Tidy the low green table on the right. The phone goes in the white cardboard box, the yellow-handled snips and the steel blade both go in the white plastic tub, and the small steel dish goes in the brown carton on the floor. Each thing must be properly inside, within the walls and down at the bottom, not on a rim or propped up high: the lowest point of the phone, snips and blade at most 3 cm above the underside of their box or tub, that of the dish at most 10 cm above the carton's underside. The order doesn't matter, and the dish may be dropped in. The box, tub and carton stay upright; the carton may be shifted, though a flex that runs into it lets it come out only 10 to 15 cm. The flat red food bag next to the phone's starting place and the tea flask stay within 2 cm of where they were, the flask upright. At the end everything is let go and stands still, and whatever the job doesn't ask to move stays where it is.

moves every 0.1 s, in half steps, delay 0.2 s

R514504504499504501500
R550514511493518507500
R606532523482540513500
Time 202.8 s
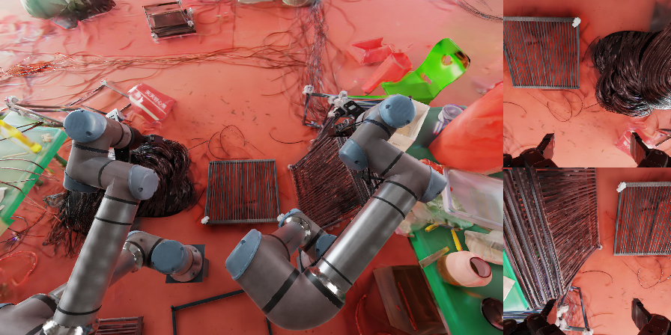C560 R581665378498588548400498499088 L398663370499587549400501496087

R671554532472564520500
R730580535462586526500
R695570526469572522500
R728592518465584524500
R755614506460594525500
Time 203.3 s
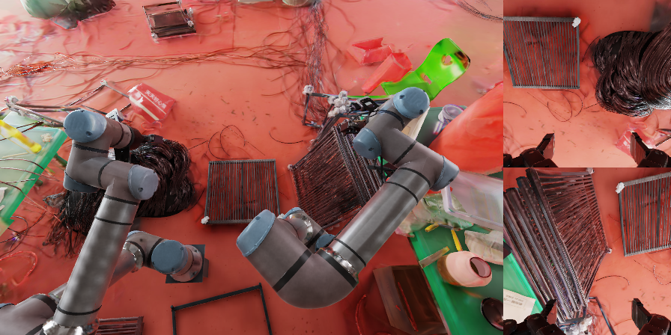C560 R598671382501592539403492523088 L398663370499587549400501496087

R707596500468576518500
R730618487464586519500
R734632473462588518500
R685608476469570514500
R685616466470570511500
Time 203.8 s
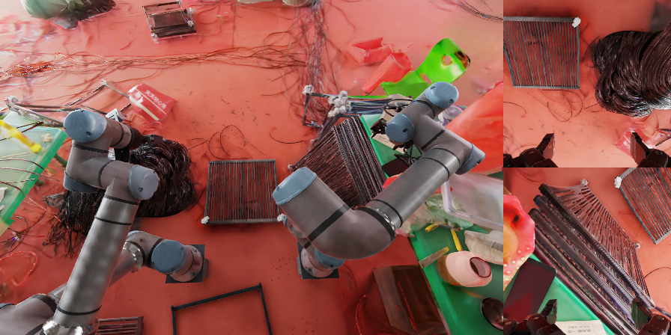C560 R632686383503598520423490563088 L398663370499587549400501496087

R662610462472562511500
R632594465477552507500
R594568473484538506500
R558542483490524504500
R532522490496512501500
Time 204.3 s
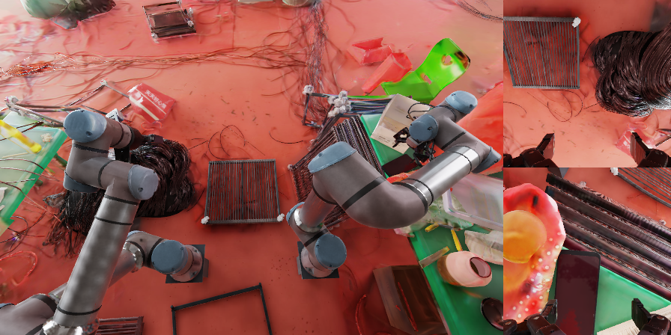C560 R659702378501600504451497587088 L398663370499587549400501496087

R516510497497506500500
R509506498
R506502500
hold
hold
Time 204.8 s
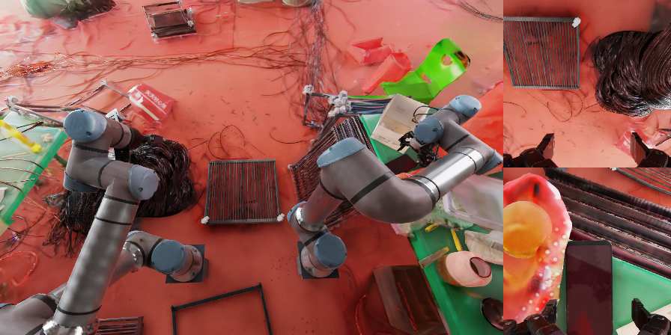C560 R664706377500600500457500590088 L398663370499587549400501496087

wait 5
R499512501500498500500
R494524503
R493536504500494500500
R490540504500494500500
R491544502
R494546500
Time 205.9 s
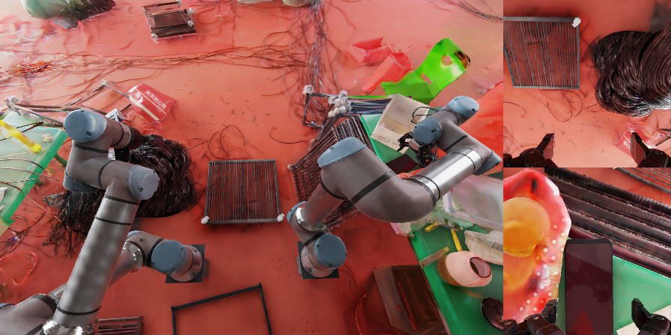C560 R664708377500600500457500590088 L398663370499587549400501496087

R497548500
R497550500
R497550500
R497544500
R499532499
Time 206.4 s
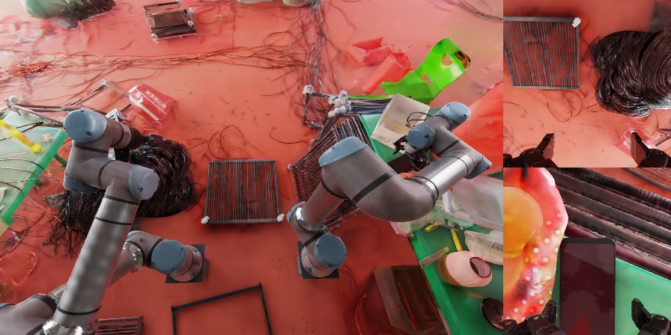C560 R664715378501600500455500589088 L398663370499587549400501496087

R499520499
R499512499
R499506499
R500504494
R502502490
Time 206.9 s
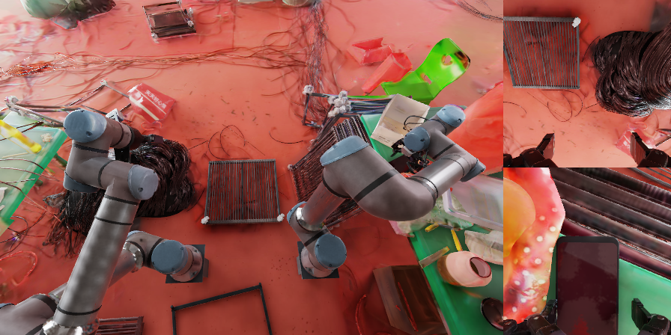C560 R663719378501600500455500589088 L398663370499587549400501496087

R502502490
R502500493
R500498494
hold
R500504497
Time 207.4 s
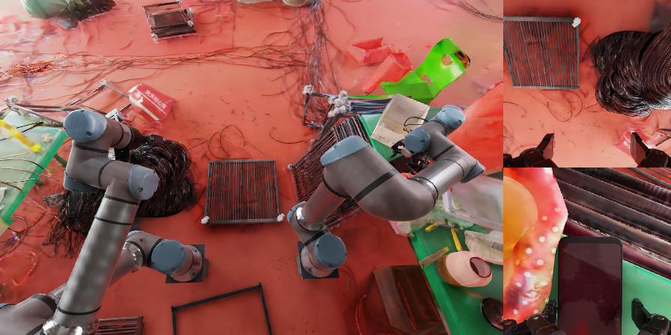C560 R664720377500600500455500589088 L398663370499587549400501496087

R500510500
R500510500
R500508500
R500506500
hold
hold
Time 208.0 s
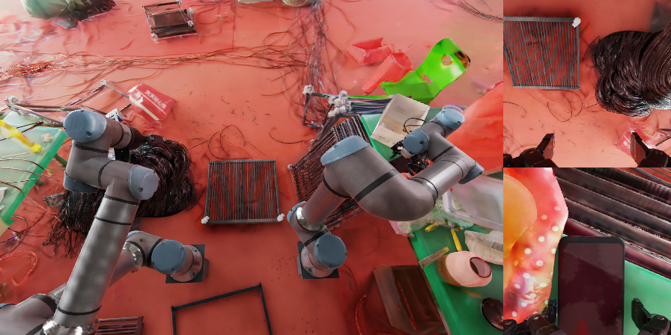C560 R664721377500600500455500589088 L398663370499587549400501496087

hold
R500498500500500500460
R500498500500500500460
R500496500500500500460
hold
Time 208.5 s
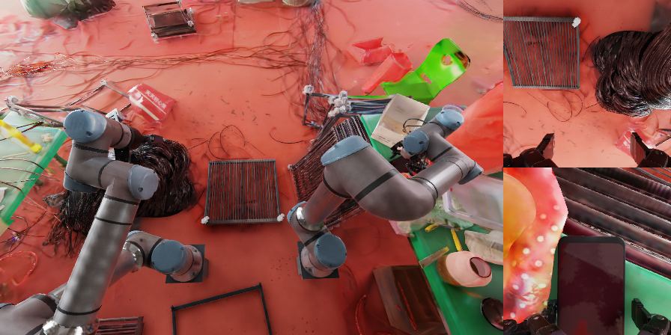C560 R664722377500600500455500589088 L398663370499587549400501496087

R499496499500500500460
R497494497499500501460
R487492498500500500460
R475490499500500500460
R465488499
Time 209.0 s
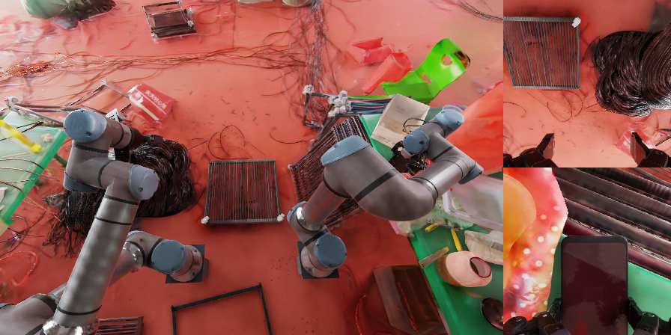C560 R664721377500600500455500589076 L398663370499587549400501496087

R467490500
R476480500
R486470499
R492460500
R497452500
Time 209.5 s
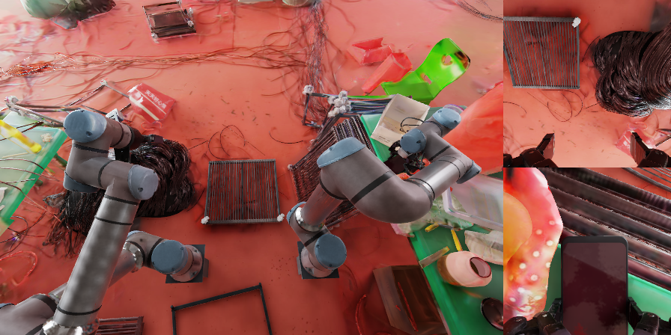C560 R660720376500600500455500589076 L398663370499587549400501496087

R499448501
R499446501
R500450500
R500450500
R500450500
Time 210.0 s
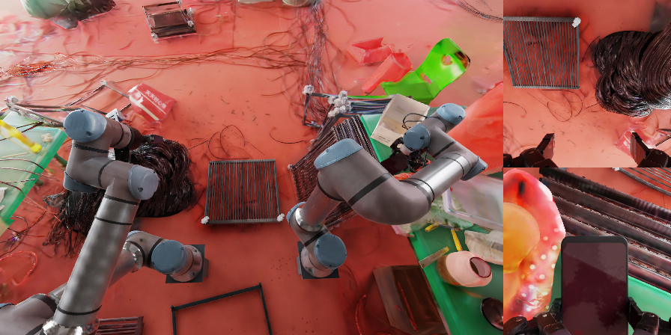C560 R659714376500600500455500589076 L398663370499587549400501496087

R500448500
R500446500
R500446500
R500446500
R500450500
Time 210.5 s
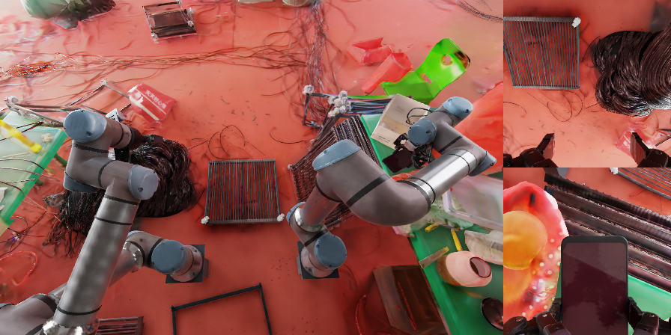C560 R659707376500600500455500589076 L398663370499587549400501496087

R500450500
R500450500
R500448500
R500446500
R500446500
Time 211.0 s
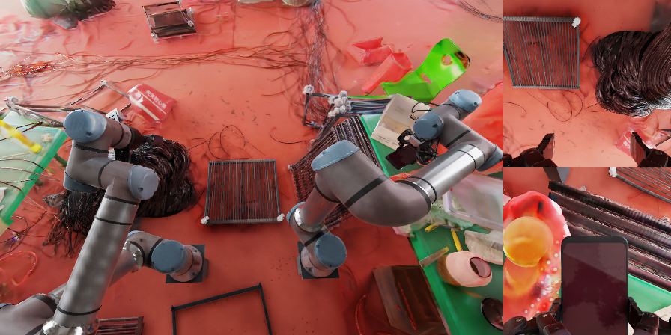C560 R659700376500600500455500589076 L398663370499587549400501496087

R500444500
R500450500
R500462500
R500474500
R500482500
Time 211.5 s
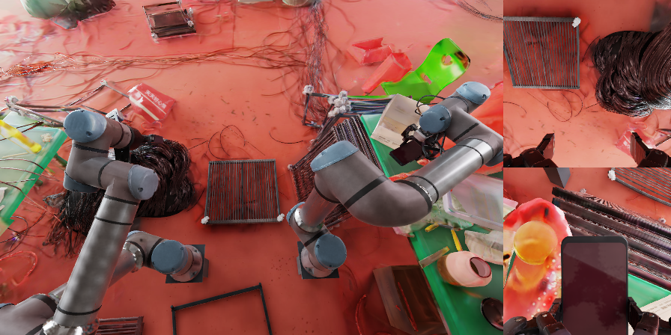C560 R659693376500600500455500589076 L398663370499587549400501496087

R500488500
R500492500
R500496500
hold
R504496507500498500490
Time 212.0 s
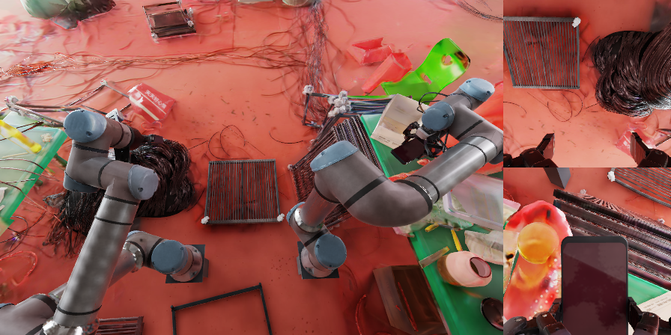C560 R659690376500600500455500589076 L398663370499587549400501496087

R515490529500494500490
R532482560500486500490
R551478599500476500490
R566476637500468500490
R574478670499462501490
R574486694499456501490
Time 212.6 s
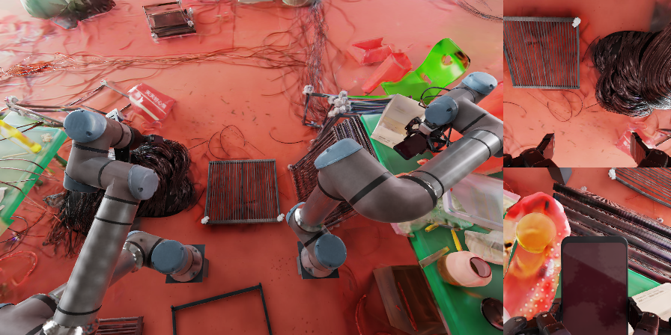C560 R663688383501600500451500587076 L398663370499587549400501496087

R568496711499454501490
R555510714499452501490
R541522708500454500490
R526532688500458500490
R514534659500464500490
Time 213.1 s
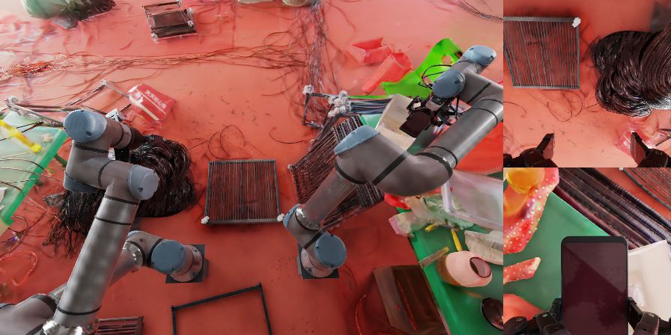C560 R673685411500600500433500574076 L398663370499587549400501496087

R505532619499474501490
R500524578499482501490
R499518544499490501490
R499514523
R499510511
